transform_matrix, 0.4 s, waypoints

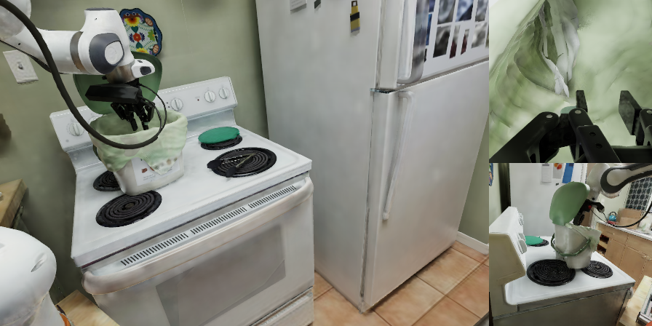R 497 311 200, 16 23 -96, -41 90 15, 35. Camera 8 -480 434, 71 56 -43, 56 -82 -13
matrix: -0.899 -0.406 0.162 0.497 -0.365 0.902 0.230 0.311 -0.240 0.148 -0.959 0.200; gripper: 0.035

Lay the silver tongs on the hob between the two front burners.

matrix: -0.937 -0.319 0.144 0.522 -0.289 0.938 0.193 0.255 -0.197 0.139 -0.971 0.280; gripper: 0.044
